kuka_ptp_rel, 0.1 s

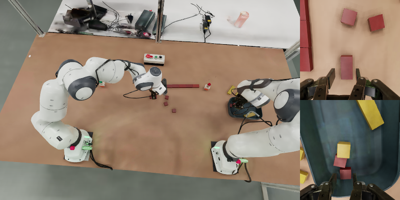R joints 2 2 -20 -159 23 156 61, 356 -625 51, 0 15 -99, -99 15 3, 37. L joints -36 37 -20 -106 21 138 17, 382 12 39, 0 1 -100, -99 -11 0, 46. Camera -141 14 1178, 39 1 -92, 8 -100 2

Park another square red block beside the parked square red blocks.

R: PTP_REL {A1 0.09, A2 0.67, A3 0.16, A4 0.18, A5 1.95, A6 0.26, A7 -1.63}
R: GRIP(37.4)
L: GRIP(45.6)
